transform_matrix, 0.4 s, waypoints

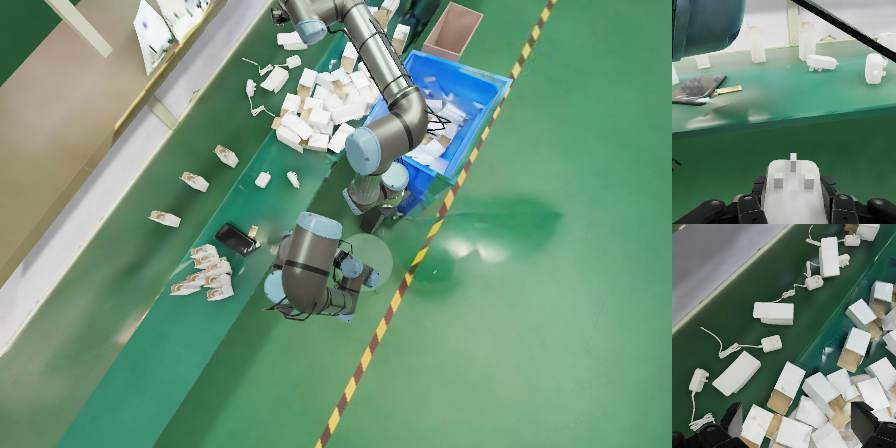R 588 -371 445, 32 -26 -91, -59 -80 3, 88. L 53 89 -3, 88 17 -43, 15 -99 -8, 47. Camera -159 178 1349, 16 -16 -98, -71 -71 0
right matrix: 0.738 -0.595 0.319 0.588 -0.533 -0.804 -0.265 -0.371 0.414 0.025 -0.910 0.445; gripper: 0.088
left matrix: 0.441 0.150 0.885 0.053 -0.007 -0.985 0.171 0.089 0.897 -0.082 -0.433 -0.003; gripper: 0.047

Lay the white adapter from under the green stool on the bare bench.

right matrix: 0.739 -0.594 0.318 0.588 -0.532 -0.804 -0.265 -0.371 0.413 0.026 -0.910 0.445; gripper: 0.087
left matrix: 0.477 0.294 0.828 0.212 0.145 -0.956 0.256 0.074 0.867 -0.002 -0.498 0.124; gripper: 0.007
